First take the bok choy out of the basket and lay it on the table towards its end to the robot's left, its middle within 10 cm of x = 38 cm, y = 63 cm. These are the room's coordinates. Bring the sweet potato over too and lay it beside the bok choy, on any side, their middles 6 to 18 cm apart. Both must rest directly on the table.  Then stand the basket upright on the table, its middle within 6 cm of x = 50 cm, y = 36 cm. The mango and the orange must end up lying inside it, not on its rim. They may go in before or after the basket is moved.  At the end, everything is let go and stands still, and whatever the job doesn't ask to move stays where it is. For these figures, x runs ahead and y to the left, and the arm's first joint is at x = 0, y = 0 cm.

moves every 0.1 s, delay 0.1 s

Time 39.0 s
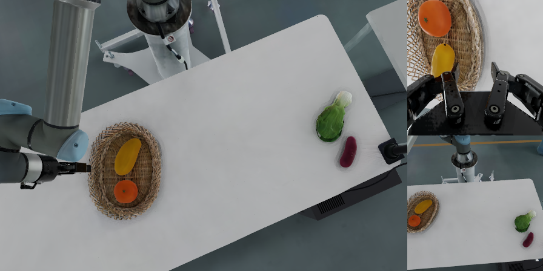C582 R407747258539592502592461506055

R508516501
R508516501
R508515500
R507516500
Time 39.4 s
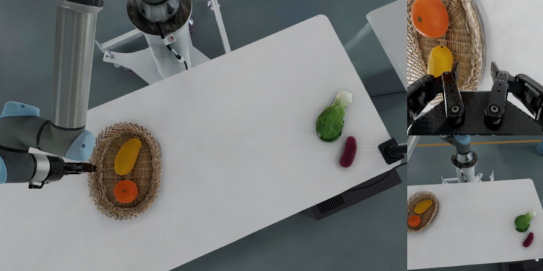C582 R409753258539592502592461506055

R507516500
R507515501
R507513501
R505508500
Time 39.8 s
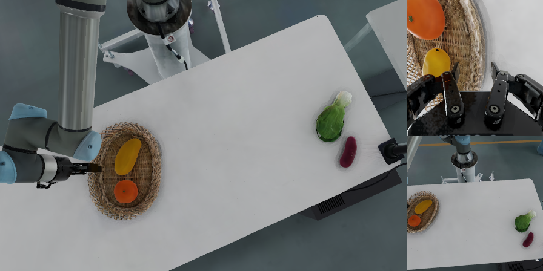C582 R411758258539592502592461506055

R503504500
hold
hold
hold
R501500500500500500460
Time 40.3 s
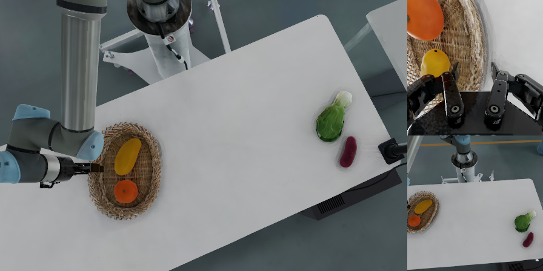C582 R412760258539592502592461506055

R500499500500500500460
R500499500500500500460
R500499500500500500462
R500499500500500500478
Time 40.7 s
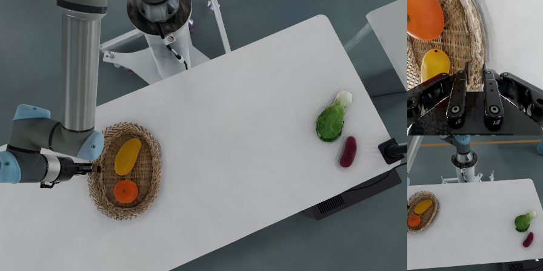C582 R412760258539592502592461506022

R500499500500500500486
R500499500500500500488
R500499499500500500488
R500500499500500500488
R500494499
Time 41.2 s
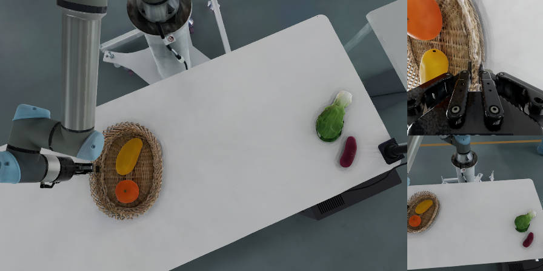C582 R412760258539592502592461506013

R501489500
R513483503
R526481505
R545484510
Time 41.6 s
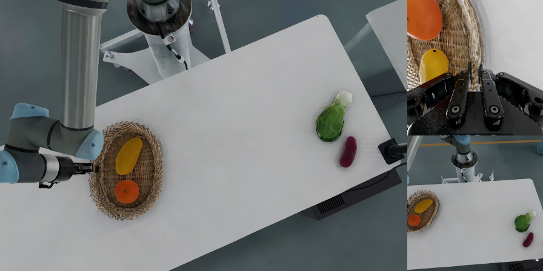C582 R413756258539592502592461506013

R555488511
R563493513
R564495513
R565497514
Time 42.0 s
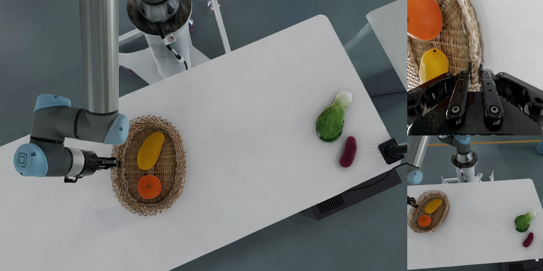C582 R435751263539592502592461506013

R565498514
R564499514
R564500513
R564500513
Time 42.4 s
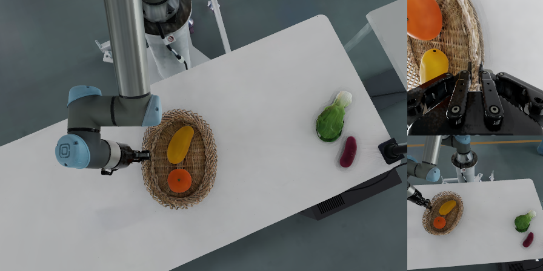C582 R455750267539592502592461506013

R564500513
R564501514
R563501514
R564503514
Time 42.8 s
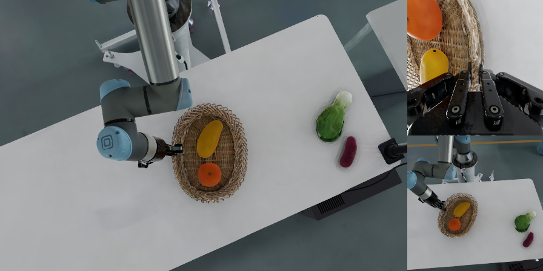C582 R482750273540592502592460506013

R563504514
R562508513
R559510513
R545516510
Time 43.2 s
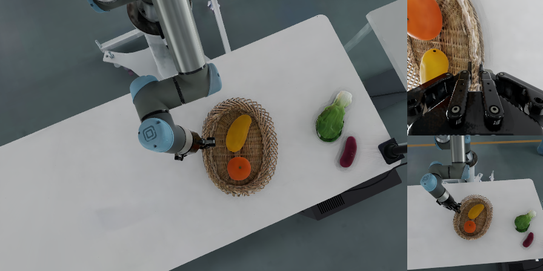C582 R505752278540592502592460506013

R532519508
R514519503
R506516502
R499509500
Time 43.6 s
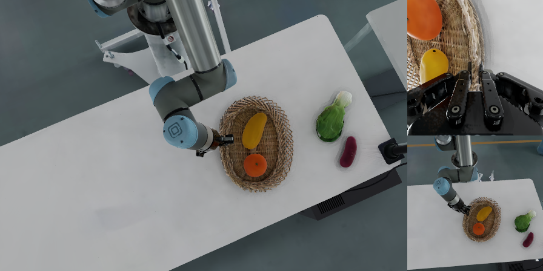C582 R516757280540592502592460506013

R499505501
hold
hold
R499501500500500501538
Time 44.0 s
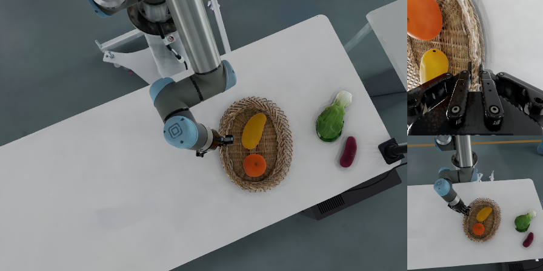C582 R516759280540592502592460506013

R499501500500500501538
R499501500500500500538
R500500500500500500526
R500500500500500500513
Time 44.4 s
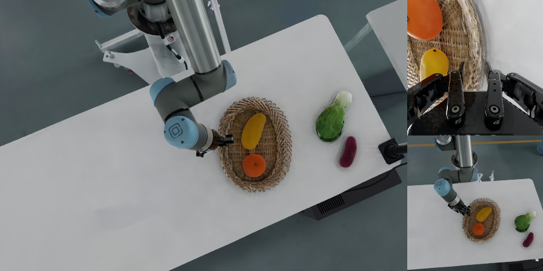C582 R516759280539592502592461506043

hold
hold
hold
R497492500
R494484499
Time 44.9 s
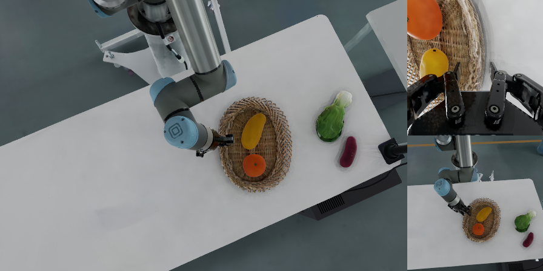C582 R515759280539592502592461506050

R485462498
R478446498
R473434498
R474435498
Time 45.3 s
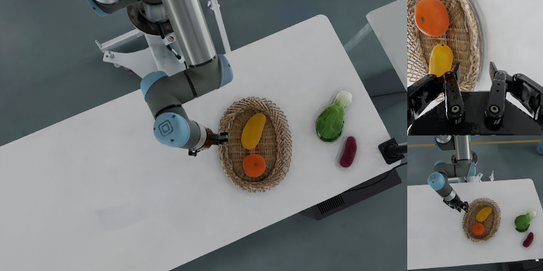C582 R511748280539592502592461506050

R480451498
R487466499
R494486500
R498493500
